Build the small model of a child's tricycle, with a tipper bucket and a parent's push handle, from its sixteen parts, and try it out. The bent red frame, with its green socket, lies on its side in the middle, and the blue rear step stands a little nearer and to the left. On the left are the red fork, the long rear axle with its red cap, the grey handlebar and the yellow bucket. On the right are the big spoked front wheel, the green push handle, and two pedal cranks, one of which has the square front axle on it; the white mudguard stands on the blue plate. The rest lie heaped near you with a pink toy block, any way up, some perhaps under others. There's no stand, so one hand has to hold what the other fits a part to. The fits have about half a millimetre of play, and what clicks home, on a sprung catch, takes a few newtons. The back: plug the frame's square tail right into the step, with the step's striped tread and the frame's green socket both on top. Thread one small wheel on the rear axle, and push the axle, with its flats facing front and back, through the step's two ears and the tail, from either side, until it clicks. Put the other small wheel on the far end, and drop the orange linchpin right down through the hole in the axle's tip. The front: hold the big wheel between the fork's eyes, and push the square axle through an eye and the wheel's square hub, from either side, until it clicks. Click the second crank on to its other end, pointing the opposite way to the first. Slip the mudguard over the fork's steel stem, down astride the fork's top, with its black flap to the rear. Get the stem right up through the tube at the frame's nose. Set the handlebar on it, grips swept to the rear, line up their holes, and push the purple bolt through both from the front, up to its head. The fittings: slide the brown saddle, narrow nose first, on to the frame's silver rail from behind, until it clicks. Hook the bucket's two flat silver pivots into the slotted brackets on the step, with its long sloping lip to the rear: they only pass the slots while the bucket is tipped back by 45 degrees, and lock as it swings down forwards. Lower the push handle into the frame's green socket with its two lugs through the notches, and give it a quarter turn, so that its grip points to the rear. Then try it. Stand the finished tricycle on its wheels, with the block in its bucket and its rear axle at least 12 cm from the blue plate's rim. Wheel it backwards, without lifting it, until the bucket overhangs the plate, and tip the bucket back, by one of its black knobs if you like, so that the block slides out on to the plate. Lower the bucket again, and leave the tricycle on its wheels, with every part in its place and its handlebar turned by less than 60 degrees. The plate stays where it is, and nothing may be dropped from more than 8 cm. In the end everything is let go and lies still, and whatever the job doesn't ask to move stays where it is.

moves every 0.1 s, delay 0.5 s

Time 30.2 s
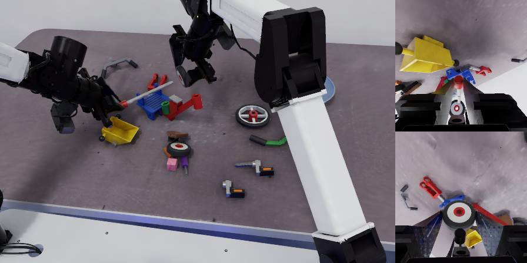C541 R487612430467591524546537419055 L452622415548571552454470584016

R495498500
R496498500
R495498500
R495498500
R497498500
